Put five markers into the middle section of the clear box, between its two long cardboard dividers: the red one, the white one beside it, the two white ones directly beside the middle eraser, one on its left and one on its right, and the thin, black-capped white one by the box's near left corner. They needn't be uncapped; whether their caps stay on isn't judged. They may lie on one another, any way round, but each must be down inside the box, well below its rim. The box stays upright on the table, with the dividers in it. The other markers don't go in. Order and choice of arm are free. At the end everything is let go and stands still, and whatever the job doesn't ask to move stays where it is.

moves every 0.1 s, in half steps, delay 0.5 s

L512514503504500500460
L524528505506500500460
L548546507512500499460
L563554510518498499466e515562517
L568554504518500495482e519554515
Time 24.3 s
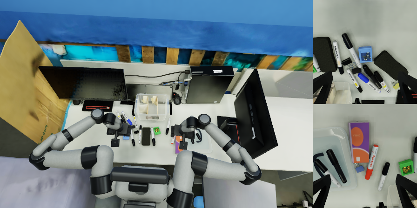C558 R540757356500600500400500509089e596693293 L450756359501600501400501507089e384691306

L561538509520500495494
L555532519522498497500
L558546505516500497500
L560562503516500497500e531562508
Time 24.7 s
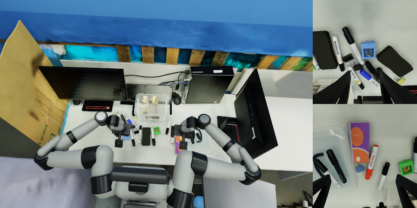C558 R540757356500600500400500509089e596693293 L455762362499600509400499506033e385699308

L561572511520498497500e534560506
L535572514514498499500
L517564515508498498500
L502554504
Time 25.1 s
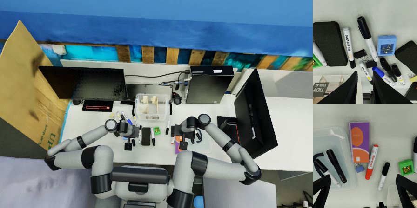C558 R540757356500600500400500509089e596693293 L466771365500597523400499506020e389711310

L498544496e504500502
L498522494e498490506
L496506500
L496498506
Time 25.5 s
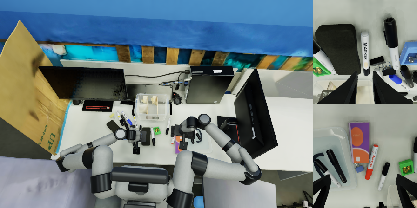C558 R540757356500600500400500509089e596693293 L475784368501594535400499505020e395723310

L498500504
L496500504
L494500502
L496500502
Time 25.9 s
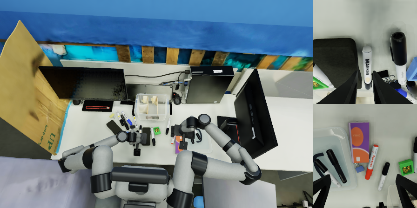C558 R540757356500600500400500509089e596693293 L476791367503594534400501506020e396725310

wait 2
L498506504
L498512506
L500514506
L504514504
L506514502e504496508
L504518498e504496508
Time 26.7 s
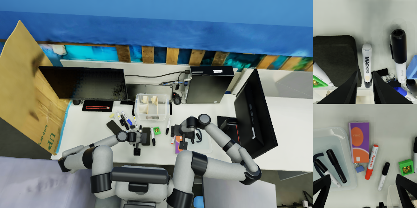C558 R540757356500600500400500509089e596693293 L475791367503594534400501506020e396725310

L504516498
L504516500
L506516496
L506516494
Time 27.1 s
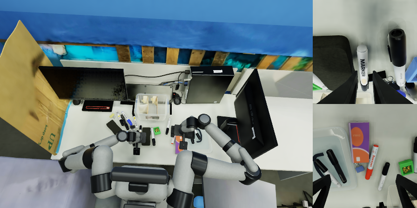C558 R540757356500600500400500509089e596693293 L474794369501594535400500505020e397726310

L506512492
L508506492
L508502492
L508502492
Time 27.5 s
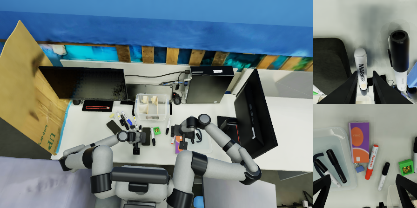C558 R540757356500600500400500509089e596693293 L474796371501593536400500505020e397725311

L508502492
L508504492
L508502494
L506502496
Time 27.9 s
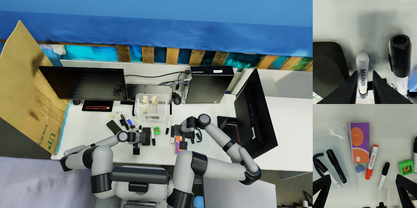C558 R540757356500600500400500509089e596693293 L473798371501594535400500504020e397726311

hold
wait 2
L500500500500502500495
L500500500500502500495
L498500500500502500494
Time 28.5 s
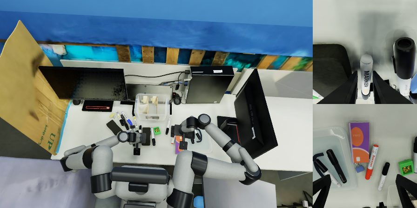C558 R540757356500600500400500509089e596693293 L474798370502594535400500505020e398726311

L498500500500500500494
L498500500500500500494
L498500500500500500495
L498500502500500500495
L500500500500500500495
L498500500500500500507
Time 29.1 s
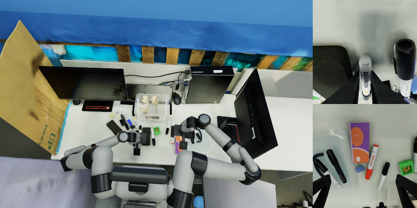C558 R540757356500600500400500509089e596693293 L475798370502594535400501506014e398726311

L496500500
L494486500
L490474499
L490456495
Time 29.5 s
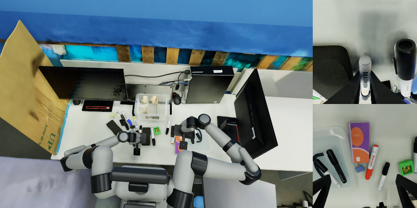C558 R540757356500600500400500509089e596693293 L475798370503594535400501506012e398726311

L496442496
L504420498
L508404502500498500500e487436523
L529384512498496500500e500434542
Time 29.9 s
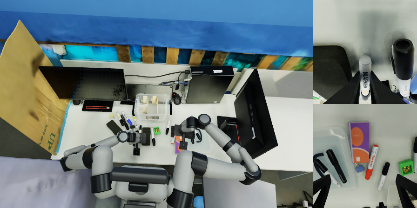C558 R540757356500600500400500509089e596693293 L474797369503594534400501506013e397725311

L541376520
L554388537498498500500
L559404549e544456568
L549432581498496500500e554456573
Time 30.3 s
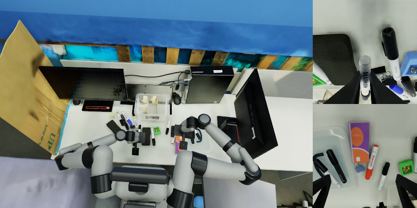C558 R540757356500600500400500509089e596693293 L474786367503595532400501506013e395719312

L545450594498496500500
L548476607496498498500
L551486617496498498500
L544498612496498498500e590480561
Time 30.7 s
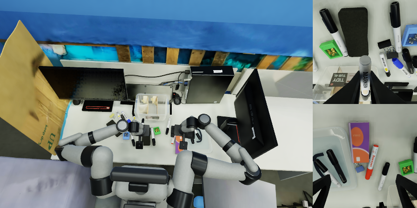C558 R540757356500600500400500509089e596693293 L482765371502596529400500505013e398709322

L546502598496500498500e591472553
L539502580
L536508564498502498500
L519508545
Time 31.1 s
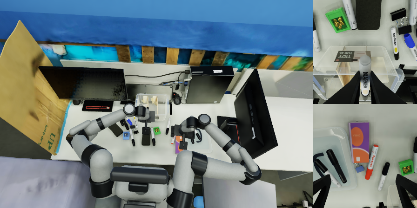C558 R540757356500600500400500509089e596693293 L489759390500597526400500501013e410705335

L504506534
L503502516
L502498508
L506494502e502490502
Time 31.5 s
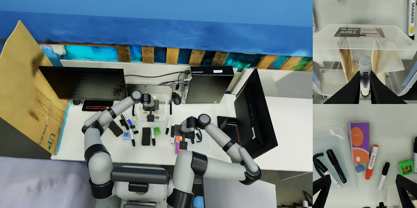C558 R540757356500600500400500509089e596693293 L495762409499597523400499500013e426703344

L504494504e502490502
L502494504
hold
hold
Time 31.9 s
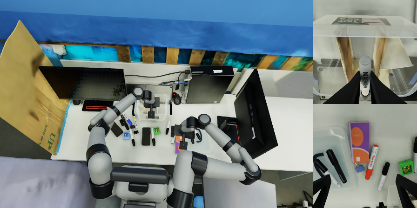C558 R540757356500600500400500509089e596693293 L495764414499598522400499500013e432703346

hold
hold
hold
hold
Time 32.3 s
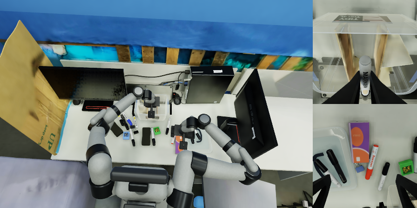C558 R540757356500600500400500509089e596693293 L496763415500597523400500501013e432702346

hold
L508522502496498500500
L516544503492498498500
L516568499486500499500
L510578499482500499500
L504574500484500499500
L508564496486502499500
L506550496492502498500
L504542496
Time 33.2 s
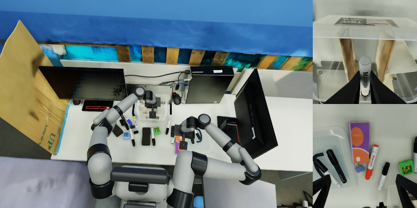C558 R540757356500600500400500509089e596693293 L497769415500598519400500499013e437704347

L500534496
L498526498
L498514498
L502504498
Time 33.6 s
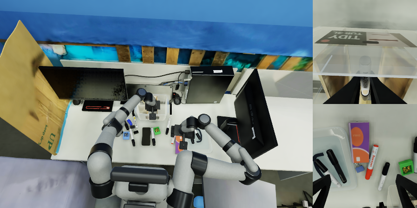C558 R540757356500600500400500509089e596693293 L496783416499600508400500498013e447707348

hold
hold
L502500498498502500514
L500502498498502500506
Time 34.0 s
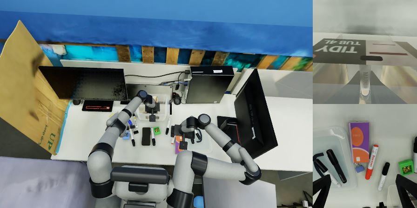C558 R540757356500600500400500509089e596693293 L496789416500600508400500498013e451709348

hold
hold
hold
hold
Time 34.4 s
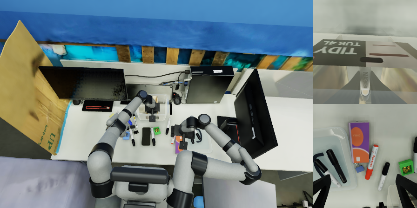C558 R540757356500600500400500509089e596693293 L496789415500600508400500499014e451709348

hold
L498486500
L498474500
L490454503
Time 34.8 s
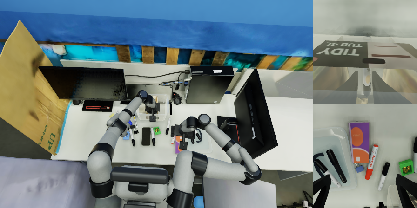C558 R540757356500600500400500509089e596693293 L497789415500600507400500499019e452709348

L484444507
L482428505
L482418503
L473418484506494504500
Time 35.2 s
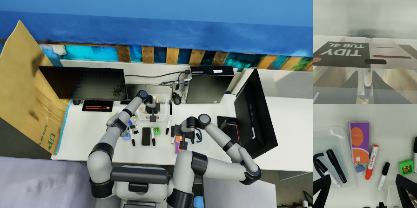C558 R540757356500600500400500509089e596693293 L498788414501600506400501499019e451708348

L462426466510490503500
L441454441512486505500
L424472434514482507500
L419500422514480507500
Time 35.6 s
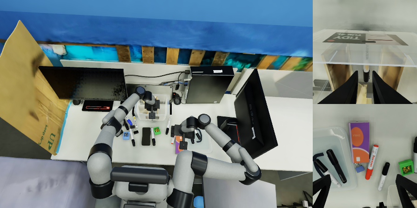C558 R540757356500600500400500509089e596693293 L496776414502600506400502500019e444704348

L419520422516478505500
L422548432518478505500
L426572438516478505500
L445592457512482503500
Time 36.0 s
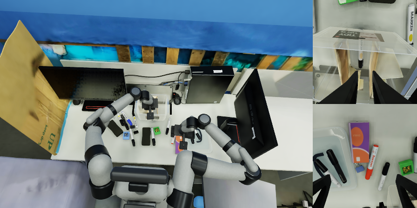C558 R540757356500600500400500509089e596693293 L491763406500599514400501493019e425698344

L464596472512484503500
L482584497508490502500
L490576507
L491554515
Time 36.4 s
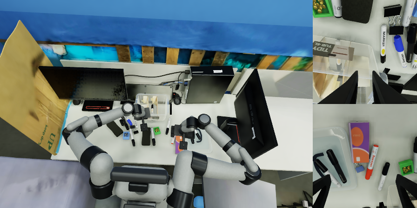C558 R540757356500600500400500509089e596693293 L478767393495596527402500479019e407695333

L493536514
L498516508
L500504504
hold
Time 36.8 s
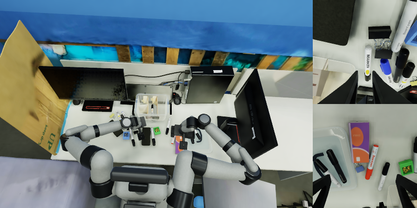C558 R540757356500600500400500509089e596693293 L470785389490594532405500470019e403701328

hold
hold
L502506504
L502512506
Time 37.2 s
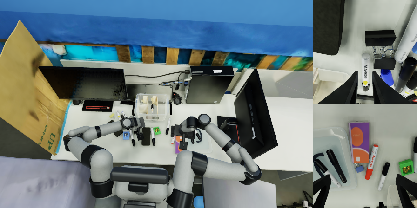C558 R540757356500600500400500509089e596693293 L469791391490594532405500470019e405705329

L500516508
L496518506
L496516508
L496516508
L496516506
L496518506
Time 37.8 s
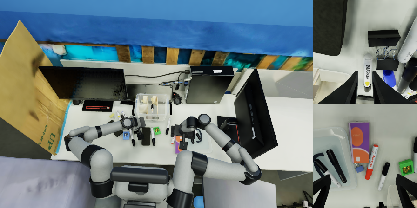C558 R540757356500600500400500509089e596693293 L469792392490594532404500471019e406706330

L496516506
L494514506
L496508502
L496504502
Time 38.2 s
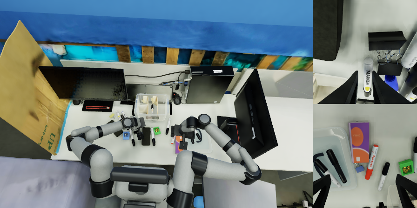C558 R540757356500600500400500509089e596693293 L469795394490594532404500471019e407708330

hold
hold
L498502500500500500495
L498502500500500500495
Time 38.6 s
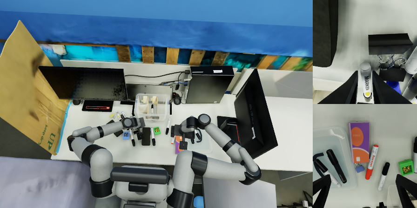C558 R540757356500600500400500509089e596693293 L468798395490594532404500471019e408709330

L498502500500500500494
L498502500500500500495
L500502500500500500495
L500502500500500500495
L500502500500500500507
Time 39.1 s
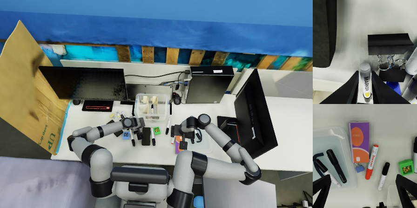C558 R540757356500600500400500509089e596693293 L468798395490594532404500471016e408709330

L500502498
L498502498
L496500498
L494488492
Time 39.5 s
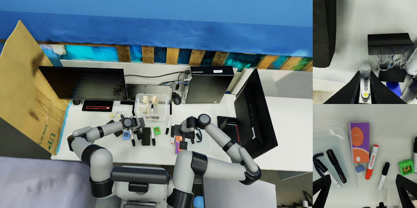C558 R540757356500600500400500509089e596693293 L468798395491594533404501471013e408709330

L495476488
L495462482
L499452482
L486468473
L470486466
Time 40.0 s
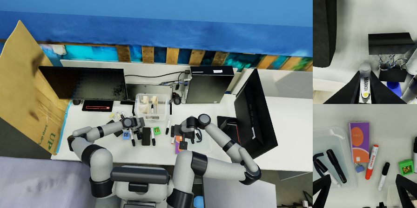C558 R540757356500600500400500509089e596693293 L468798395491594533404501471013e407709330

L453492451498500502500
L451486443498502500500
L457446440498504500500
L464412440500506502500
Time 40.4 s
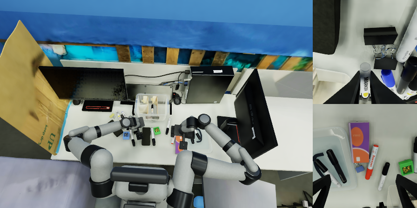C558 R540757356500600500400500509089e596693293 L468791392491594533404501471013e404705328

L481382445500508500500
L487376445496508500500
L502380458496508502500
L516384471498508502500
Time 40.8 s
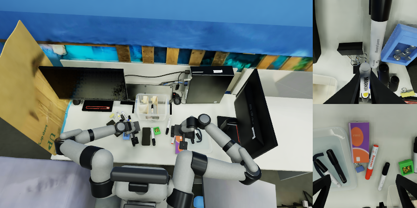C558 R540757356500600500400500509089e596693293 L460789382492595531404500473013e398698322

L538400492498508500500
L552410503500508500500
L561430521498508500500
L572442530498510500500e537488554
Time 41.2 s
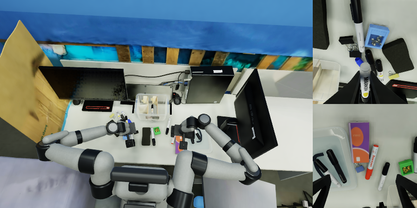C558 R540757356500600500400500509089e596693293 L457768371494595530402500478013e391682313

L579458556498510500500e550502575
L584466567498512500500
L591490577496512498500
L591506581496512498500
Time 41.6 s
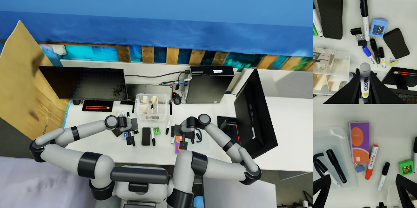C558 R540757356500600500400500509089e596693293 L464750369495596528401499483013e393674312

L581536580494510498500
L575548578494510498500
L558560573496510500500
L550566567496510498500
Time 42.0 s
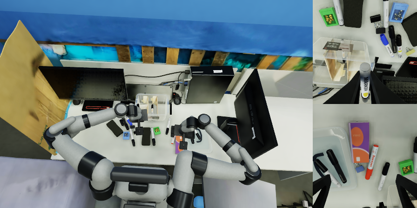C558 R540757356500600500400500509089e596693293 L479742382497596527401499489013e402676326

L535560552498506498500
L522554541498504498500
L509536525
L503524522
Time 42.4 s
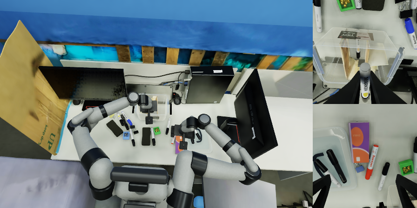C558 R540757356500600500400500509089e596693293 L492749399498597524400499495013e418686340

L501508510
L502498504
L506494500
L504496500
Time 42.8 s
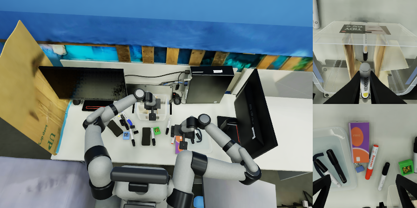C558 R540757356500600500400500509089e596693293 L497762409499597522400500499013e429695345

L506494500
L506494500
L504496500
hold
